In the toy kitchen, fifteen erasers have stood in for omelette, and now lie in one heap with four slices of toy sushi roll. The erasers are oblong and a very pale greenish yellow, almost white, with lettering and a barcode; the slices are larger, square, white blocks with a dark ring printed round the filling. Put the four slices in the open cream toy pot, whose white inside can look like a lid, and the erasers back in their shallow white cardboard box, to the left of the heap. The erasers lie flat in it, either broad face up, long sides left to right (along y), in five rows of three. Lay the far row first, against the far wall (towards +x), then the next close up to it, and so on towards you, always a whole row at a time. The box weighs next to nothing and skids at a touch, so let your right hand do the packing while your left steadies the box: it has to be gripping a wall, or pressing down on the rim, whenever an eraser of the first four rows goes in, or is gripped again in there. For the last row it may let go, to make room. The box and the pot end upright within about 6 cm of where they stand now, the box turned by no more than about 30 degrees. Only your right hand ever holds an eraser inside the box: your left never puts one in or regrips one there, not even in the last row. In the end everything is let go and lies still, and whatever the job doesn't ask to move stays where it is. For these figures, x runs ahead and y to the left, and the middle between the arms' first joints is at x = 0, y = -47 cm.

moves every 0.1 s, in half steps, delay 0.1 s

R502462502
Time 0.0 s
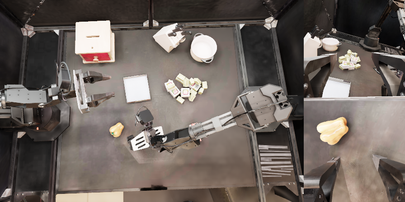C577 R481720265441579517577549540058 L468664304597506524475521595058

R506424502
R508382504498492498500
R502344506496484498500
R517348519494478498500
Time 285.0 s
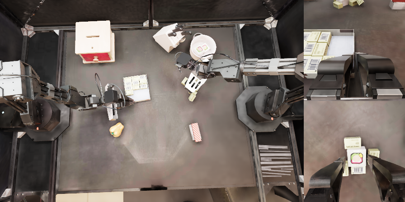C577 R545718324484598511560501580039 L481718302590542513485501599001

R492500504
R492500504
R494500504
R496500502
hold
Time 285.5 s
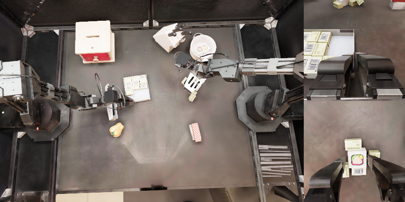C577 R544718324484598511560501580039 L481718302590542513485501599001

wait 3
R504500500500500498500
R506502498
R504506498498500496500
R500512500
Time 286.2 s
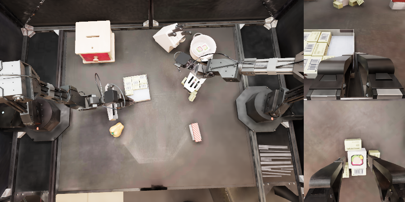C577 R544718324485598511560500580039 L481718302590542513485501599001

R500516500498498494500
R500516500498498494500
R502512500
R502506498
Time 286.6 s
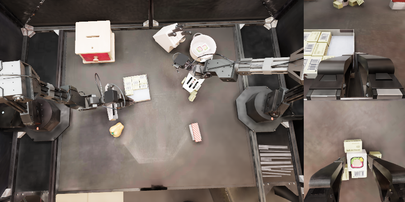C577 R544720324488599510560499580039 L481718302590542513485501599001

hold
hold
hold
R502502500500500500487
R502502500500500500487
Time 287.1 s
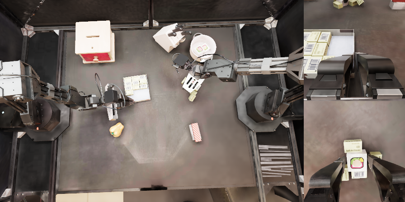C577 R544721324488599510560499580037 L481718302590542513485501599001

R500500500500500500491
R500500500500500500491
R502502500500500500491
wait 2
R500466500504500510490
R500432500507500520490
R509424514505484514490
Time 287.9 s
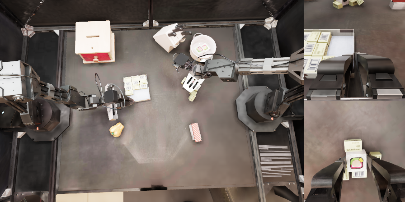C577 R544718325485598511560500580035 L481718302590542513485501599001

R519434529502470502490
R526448541500466494490
R520446547500466496490
R522454549500464496490
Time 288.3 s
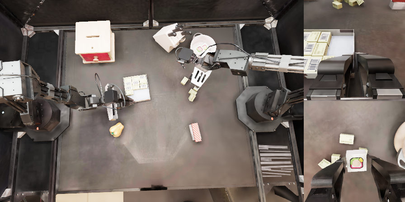C577 R547708329483598509542499591035 L481718302590542513485501599001

R522458553502466496490
R523472557502466498490
R523480557502464498490
R525488561504464498490
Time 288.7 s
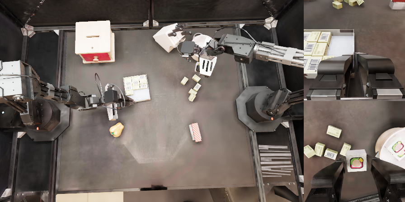C577 R552703338484599505518498598035 L481718302590542513485501599001

R527494561504464498490
R527496559502466500490
R525496559502466500490
R525498559502464502490
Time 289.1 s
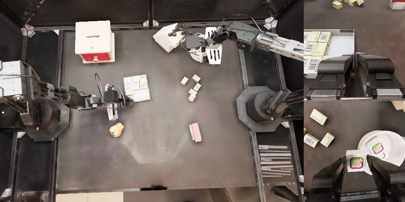C577 R557703348485599504492495600035 L481718302590542513485501599001

R527498559502464502490
R516496539502480502490
R514498535502482502490
R511498533502478504490
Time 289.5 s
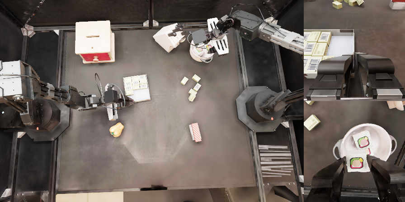C577 R561703357484599502471493596035 L481718302590542513485501599001

R516498537502480504490
R511498527500490504490
R507500520498492504490
R505500518498490502490
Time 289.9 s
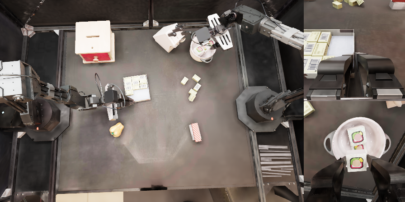C577 R563703362482598501460492591035 L481718302590542513485501599001

R507500518500492502490
R507500516500492502490
R505500516500492504490
R505500516500492504490
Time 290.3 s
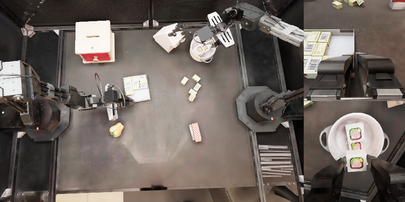C577 R565704364482598500453492588035 L481718302590542513485501599001

R505500516500492504490
R503498512
R502498506
R500496504
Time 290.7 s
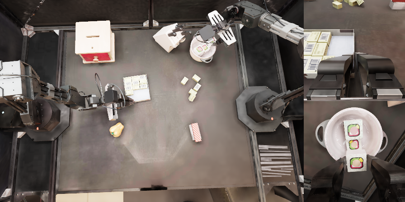C577 R566705366481598499449491585035 L481718302590542513485501599001

R498494502
R498494502
R498494502
R500496500
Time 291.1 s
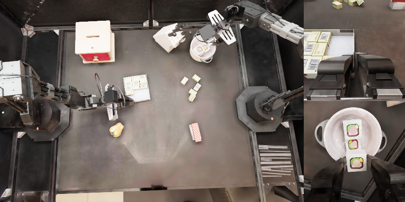C577 R566705367480598499449491585035 L481718302590542513485501599001

hold
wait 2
R484500491500496500490
R469500483500490500490
R471500485500490500490
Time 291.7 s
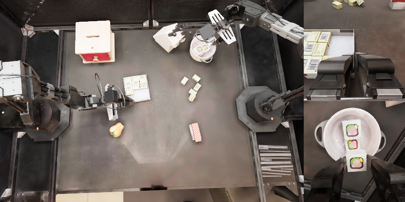C577 R565704367480598499449490585035 L481718302590542513485501599001

R481502487500494500490
R492504494
R496504496
R496504496
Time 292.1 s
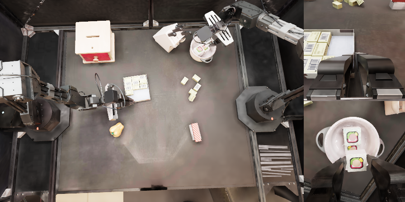C577 R562704365480598498446490584035 L481718302590542513485501599001

R496504496
R498520496494498496490
R498530496492498494490
R500526498494500496490
R500522500496500496490
R500520500496500496490
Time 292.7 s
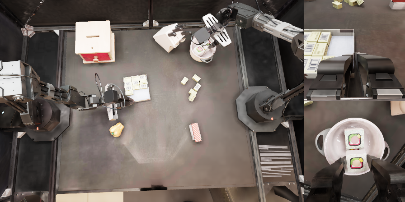C577 R562709365482598494446495584035 L481718302590542513485501599001

R500520500494498496490
R500516502
R500514502496498498490
R500514502
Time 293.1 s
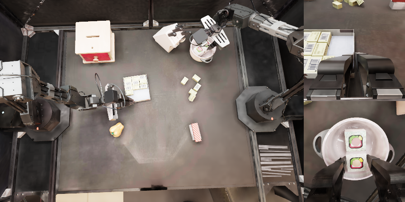C577 R562712365484598492446498584035 L481718302590542513485501599001

R500514500496500498490
R502508502
hold
hold
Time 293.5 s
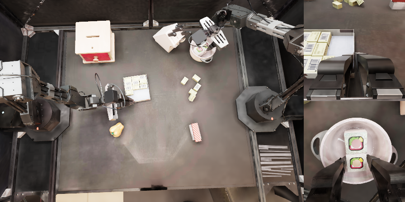C577 R562714364485598490446500584035 L481718302590542513485501599001

hold
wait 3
R500500500500500500514
R500500500500500500506
hold
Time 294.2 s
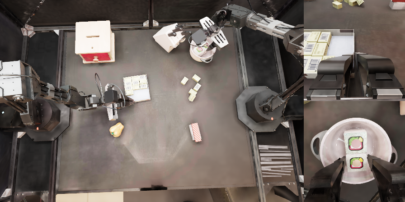C577 R562714365485598490446501584041 L481718302590542513485501599001

hold
hold
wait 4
R500472500508500504500
R500446500514500509500
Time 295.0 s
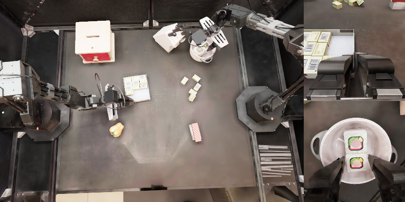C577 R562714365485598490446500584041 L481718302590542513485501599001

R491450470509494512500
R487470437501488512500
R485488429496486508500
R477494425496484508500
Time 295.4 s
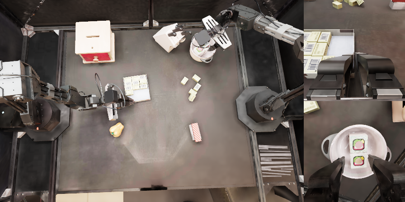C577 R560707360479598493443494582041 L481718302590542513485501599001

R474496421494484510500
R470496413491482512500
R481498437494488508500
R475502441494488508500
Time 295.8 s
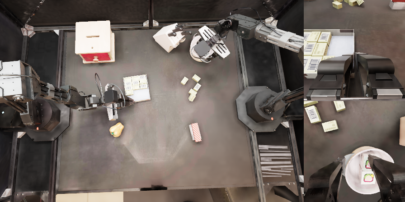C577 R555706348475596487436493576041 L481718302590542513485501599001

R467504436494486510500
R459504428492484510500
R469502443494488506500
R478514455494490506500
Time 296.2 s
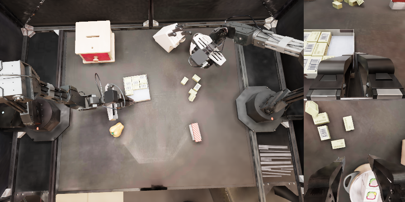C577 R549706338471594481430492571041 L481718302590542513485501599001

R482524465494492506500
R483528469494494504500
R485528471494494502500
R489526471494494500500
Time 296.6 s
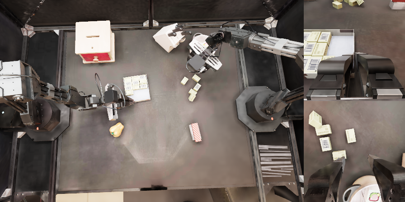C577 R545708334468592478427491568041 L481718302590542513485501599001

R493524476496494500500
R495522478496494500500
R497520480496496500500
R497520478494496500500
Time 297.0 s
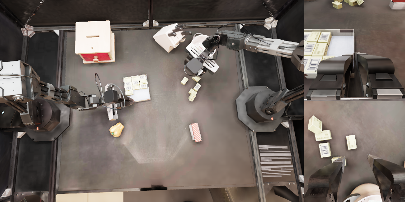C577 R542711332467591476425490566041 L481718302590542513485501599001

R497520478494496500500
R501516482
R505512484
R507510486
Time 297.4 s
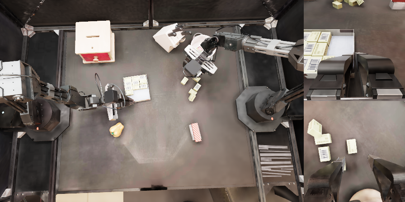C577 R541712330466590474425490565041 L481718302590542513485501599001

R507510488
R507510488
R507510488
R502506492
R502506494
